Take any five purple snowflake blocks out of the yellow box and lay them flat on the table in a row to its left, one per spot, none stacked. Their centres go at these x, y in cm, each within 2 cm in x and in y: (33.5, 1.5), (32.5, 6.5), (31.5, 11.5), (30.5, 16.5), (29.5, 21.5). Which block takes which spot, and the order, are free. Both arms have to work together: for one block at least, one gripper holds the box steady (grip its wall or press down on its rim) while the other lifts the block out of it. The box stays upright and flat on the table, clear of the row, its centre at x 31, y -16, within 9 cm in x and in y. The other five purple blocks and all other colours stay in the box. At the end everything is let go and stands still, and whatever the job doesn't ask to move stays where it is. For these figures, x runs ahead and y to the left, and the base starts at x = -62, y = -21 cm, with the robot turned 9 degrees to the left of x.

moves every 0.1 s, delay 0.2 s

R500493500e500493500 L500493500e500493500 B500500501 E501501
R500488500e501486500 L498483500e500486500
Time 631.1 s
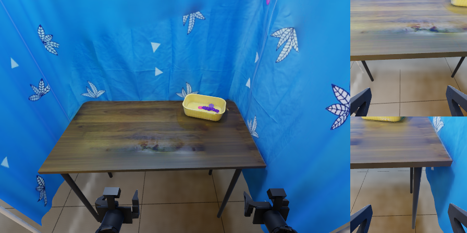C541 R572655327500535594600501500089e565643168 L451651328502534594600500498089e454643168 E500540

R500481500e502480500 L498477500e500480500
R500479500e501478500 L498475500e500477500
R500478500e501477500 L498475500e500477500
R500478500e500477500 L498475500e500476500
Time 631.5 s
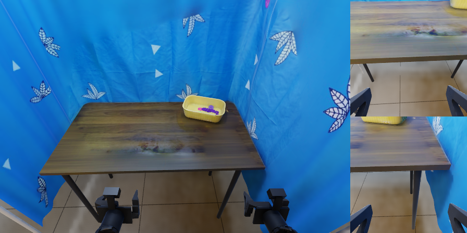C540 R571657325500535594600501500089e564647166 L450654325502534594600500498089e453646166 E500540

R500478500e500477500 L498475500e500476499
R500478500e500477501 L498475500e500476499
R500478500e501477500 L499475500e500476499
R500477501e501477501 L499474500e500476500
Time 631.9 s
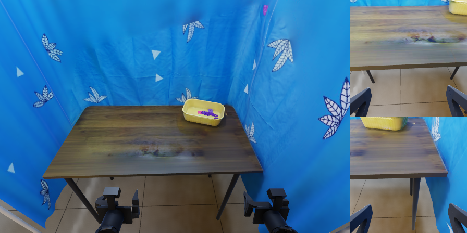C541 R575656325500535594600501500089e568646166 L454653326502534594600500498089e457646166 E500540

R500477500e501477501 L499475500e500477500
R500477500e500477500 L498475500e500477500
R500478500e500477500 L499475500e500477500
R500477500e500477500 L500476500e500476499
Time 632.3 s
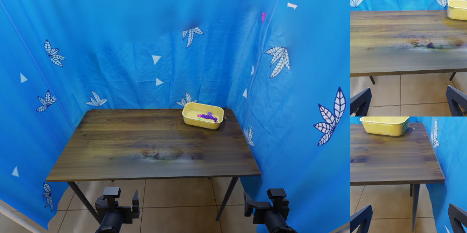C540 R574653330500535594600501500089e567642170 L453650330502534594600500498089e456642170 E500540

R500477500e501477500 L499476500e500476499
R500477500e501477500 L499476500e500476499
R500478500e501477500 L499476499e500476499
R500478500e500477500 L499476500e500477500
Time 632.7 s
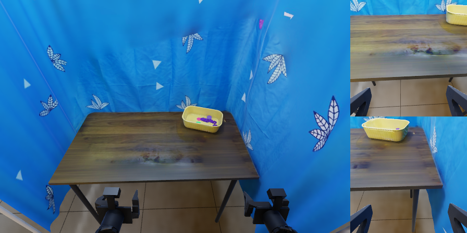C540 R577653320499535594600501501089e571642161 L456650320502534594600500498089e460642160 E500540

R500477500e500477500 L500477500e500477500
R500477500e500477500 L500477500e500476500
R500477500e501477500 L499476500e500476500
R500478500e501477500 L499475500e500476500
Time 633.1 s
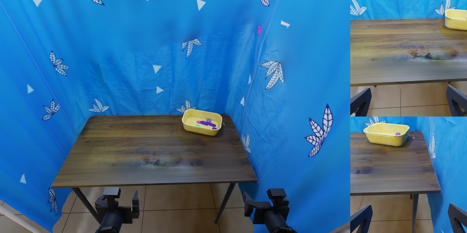C540 R576652326500535594600501499089e568642166 L455649327503534594600500497089e456642167 E500540

R500478500e500477500 L499476500e500476500
R500477500e500477500 L499476500e500476500
R500477500e500477501 L500476499e500476499
R500477501e501477501 L500476499e500477499
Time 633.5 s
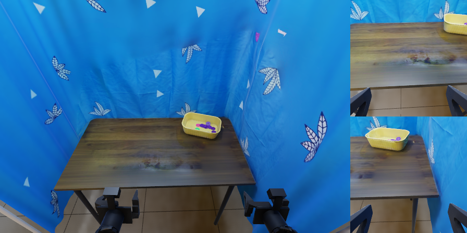C541 R576657324499535594600501501089e570646165 L455654325502534594600500498089e458646165 E500540

R500477501e501477501 L499476500e500477500
R500477500e501477500 L499476500e500477500
R500478500e500476500 L500476500e500476500
R500478500e500476500 L499476500e500476500
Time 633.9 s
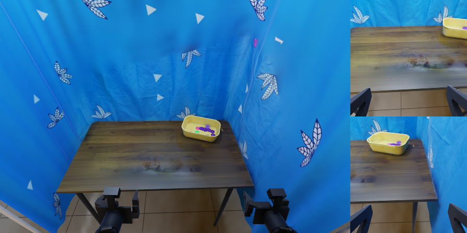C541 R572655328499535594600501500089e566644169 L451652328502534594600500498089e454644169 E500540

R500477500e500477500 L499476500e500476500
R500477500e500477500 L499476499e500477499
R500477500e500477500 L499476500e500477500
R500478500e501477500 L500477500e500477500
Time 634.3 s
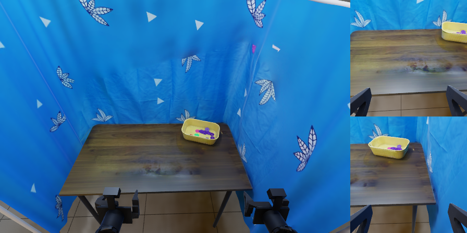C541 R576656324500535594600501499089e568645164 L455653325503534594600500497089e457645165 E500540

R500478500e501477500 L500477500e500476500
R500477500e500477500 L499476500e500476500
R500477500e500476500 L499476500e500476500
R500477500e500477500 L500476500e500476499
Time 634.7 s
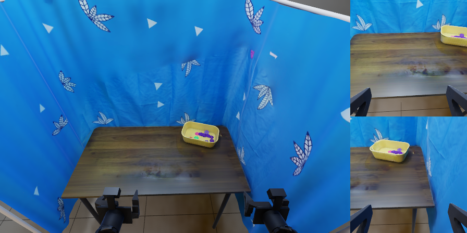C541 R575656330499535594600501501089e569646171 L454653330502534594600500498089e458645170 E500540

R500477500e500477500 L500476499e500477499
R499477500e500477500 L499476499e500477499
R500477500e501477500 L499476500e500477500
R500477500e501476500 L499476500e500476500
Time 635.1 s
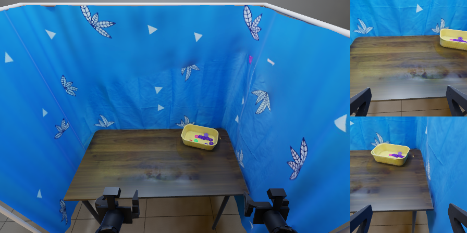C541 R577655325499535594600501501089e570644166 L456652325502534594600500498089e459644165 E500540

R500477500e500476500 L499476500e500476500
R500477500e500477500 L500476500e500476500
R500477500e500477500 L500476500e500477500
R500477500e500477500 L499476500e500477500
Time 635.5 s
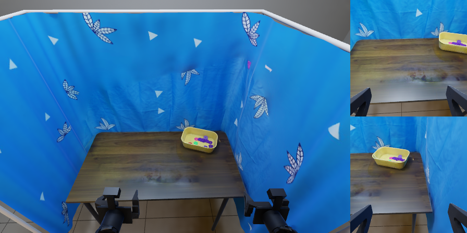C540 R574654325500535594600501500089e567643166 L453651326502534594600500498089e456643166 E500540

R500477500e500477500 L499477499e500477499
R500479500e500478500 L499478500e500478499
R500486500e500485500 L500485500e500485500
R500492500e500492500 L500491500e500492500
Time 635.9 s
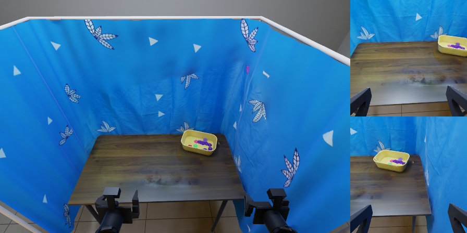C540 R576654325501535594600501499089e567644166 L455651326503534594600500496089e456644167 E500540

R500497500e501497500 L499496500e500497500
Re501498500 L499498499e500498499
Re500499500 L499498499e500498499
L500498500
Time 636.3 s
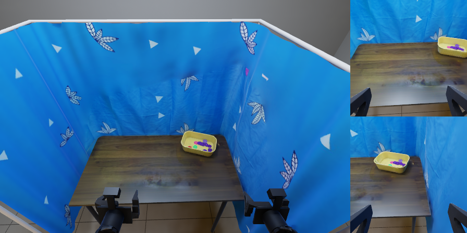C542 R573660320500535594600501499089e564650161 L452657321503534594600500497089e453649162 E504545

L500498500
L500498500
R500498500
R500498500 L500498500
R500498500
R500498500
R500498500
R500498500
R500498500
R500498500 L500498500
hold
R500498500
R500498500 E601630
E601630
R500498500 E567590
E515523
hold
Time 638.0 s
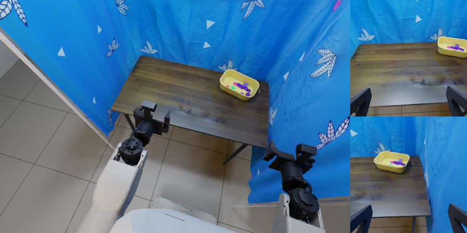C562 R602651302528535589595501470089e547641152 L486648338530534589595500468089e441640185 E518563

R500498500
R496502499500499500460 L506507501495504498460
R492505497499499500460 L513515502490508496460
R483515493498497501460 L519523504484509496472
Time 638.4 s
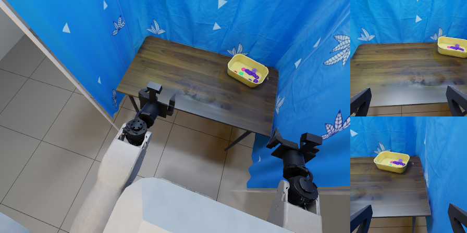C567 R607645295533535588594501465076e544634147 L495643338537535586592498461075e440635190 E520566

R474525489497494502460 L519528507482507497493
R465535485495491502461e508487474 L524532508480505498500
R463539482494489502475e513486473 L528536508479504500500
R461541481493486502495 L532539509479504503500
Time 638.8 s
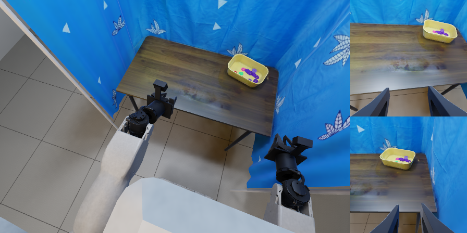C567 R598653292526537589596502471005e544632143 L503655338547553570587483454046e443639198 E520566

R461541481493485503500 L536540508479505505500e495509554
R461540482493485502500 L535541509481507510500e440498588
R460539482493485502500 L532545509482511515500e420488613
R461539482493484502500 L527558512482514524500e419477638
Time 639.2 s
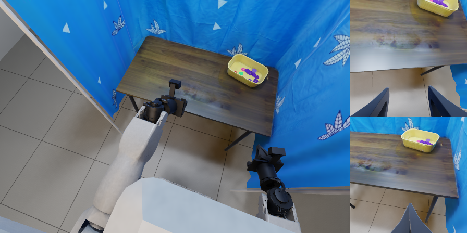C567 R582669286506545589599504491000e550629135 L518669339550570551585473454046e445642214 E520566

R462539482493485502500 L531570512480519530500e431465662
R463539482493486502500 L535577511480524535500e446451682
R462538483494487502500 L528584515481528540500e463436697
R467533485495490501500 L520590518482530544500e481423705
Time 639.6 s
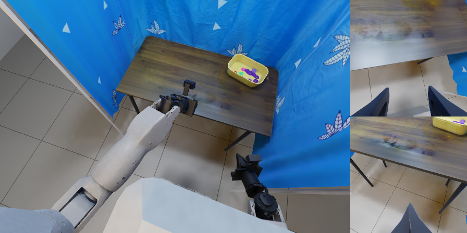C567 R566685280486553584599508511000e556627131 L529677339548578539581476447046e434641235 E520566

R473528488497493501500 L514597520482533548500e499409712
R482518493498496501500 L504599523483533550500e513401710
R488511496499497500500 L493601529484533552500e527392708
R496504499 L478594534487529550500e525396690
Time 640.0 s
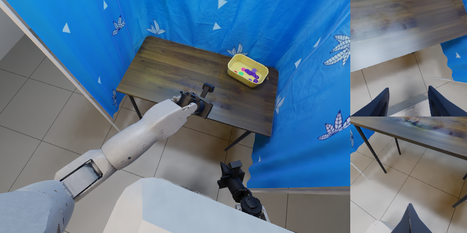C567 R554697275476557578597512521000e558627131 L546683335548584526573477436046e434638255 E520566

L463587540490525548500e522400672
R500498502 L450580546493520546500e518405655
R500498501 L440572552495516543500e514410638
R500498501 L433563556497513540500e511417622
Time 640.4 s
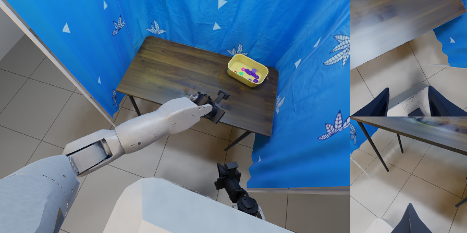C567 R553698275475557578597512522000e558627131 L557691329544589513564479426046e437632272 E520566

L431554558499509536500e508424605
L431544559500506532500e506432590
L434534558501504528500e504440574
L441525554502502523500e502450559
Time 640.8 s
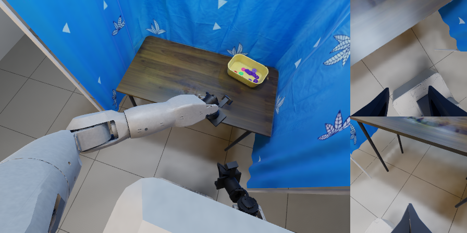C567 R553698275475557578597511522000e558627131 L555700330531595506559486421046e440624288 E520566

L451515548503500517500e501460545
L463506539503499512500e500470531
L478498528502499506500e499482517
L493495514
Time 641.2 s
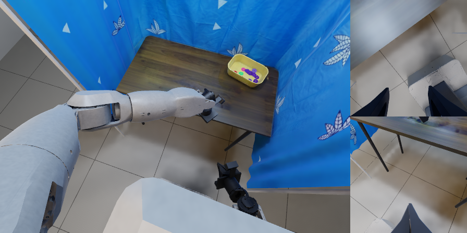C567 R553698275475557578597511522000e558627131 L542708340513599507559498419046e441615300 E520566

L499496504
L499500498
L499501497
L499500498
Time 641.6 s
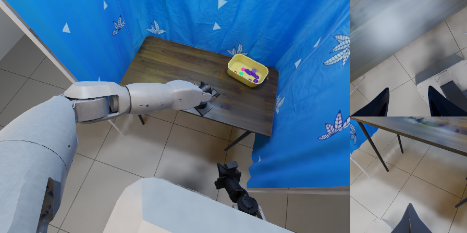C567 R553698275475557578597511522000e558627131 L540707346512599509561500421046e440612303 E520566

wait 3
R500498500
R500498500
R500498500
hold
L500498500 B505501497
L500498500 B510502495
L500498501 B514504493
R499498500 L500498501 B518505492
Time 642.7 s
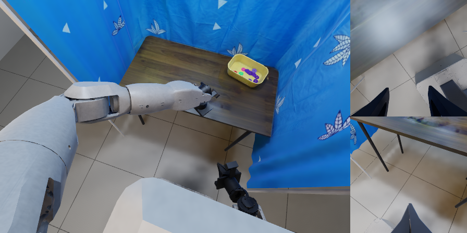C567 R553698275475557578597511522000e558627132 L540707345512599508560499420046e441612304 E520566

L500497501 B519506491
L500497501 B519506491
L500498501 B519506491
B519506491
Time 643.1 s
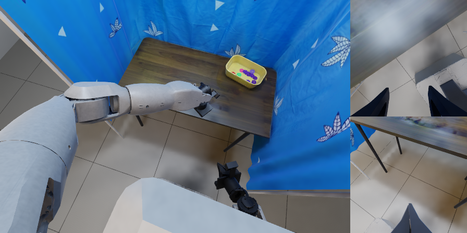C566 R551701282474557578596511524000e559630138 L536710352511599508562499422046e437615308 E520566

L500498500 B519506491
L500498500 B519506491
L500498500 B519506491
B519506491
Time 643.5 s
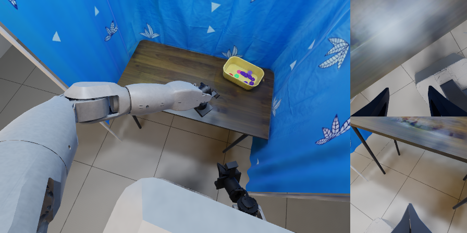C567 R550705279475557578597511523000e557634136 L536715349511599508561499421046e437619307 E520566

B519506492
B519506492
B519507491
L500498501 B519507491
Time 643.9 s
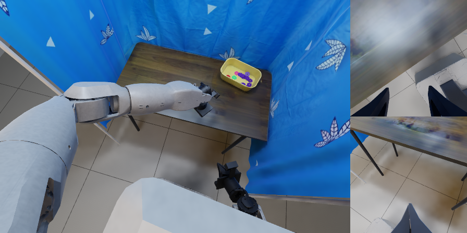C567 R550702283475557578597511523000e556631139 L536712353511599508561499421046e437616310 E520566

B519507491
L500498500 B519506491
B519506491
B519506491
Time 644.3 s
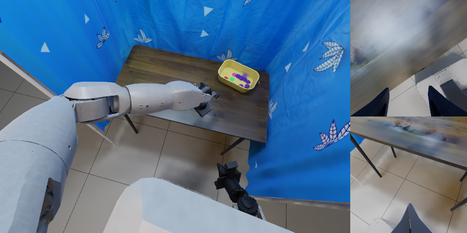C567 R549701280474557578596511524000e557630137 L535710350511599508562499421046e436615307 E520566

B519506491
B519506491
B519506491
B519506491
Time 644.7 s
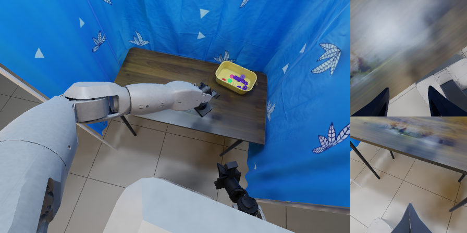C568 R546704278475557578597511523000e552633134 L532713347511599508561499421046e433618305 E520566

B519506491
B519507491
L500498500 B519507491
B519507492
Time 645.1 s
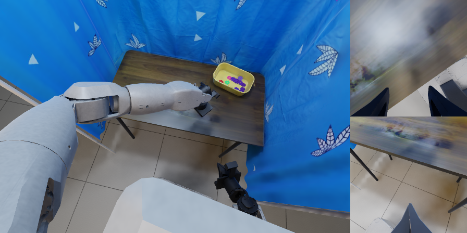C567 R548703277475557578597511523000e554632133 L535712347512599508561499420046e436617305 E520566

B519506492
L501498500 B519506491
B519506491
B519506491
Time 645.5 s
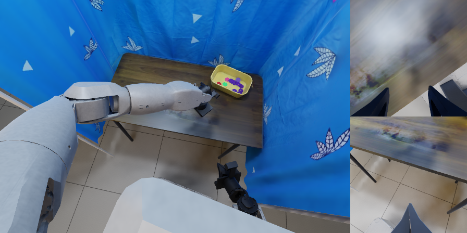C567 R547704279474557578597511523000e553633135 L532713349511599508561499421046e434618306 E520566

B519506491
B519506491
B519506491
B519506491
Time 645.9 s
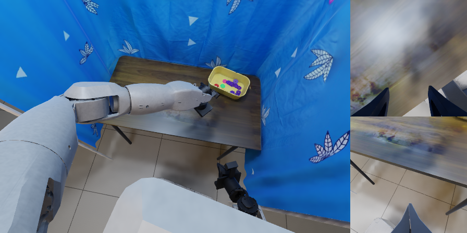C567 R551701279474557578597511523000e558630136 L538711349511599508561499421046e439615306 E520566

B519507491
B519507491
B519507491
B519506491
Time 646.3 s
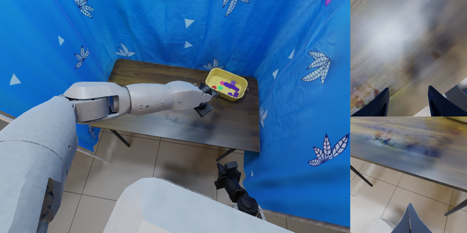C567 R549702278475557578597511523000e556631134 L536711348511599508561499421046e437616306 E520566

B519506491
B519506492
B519506492
B519506491
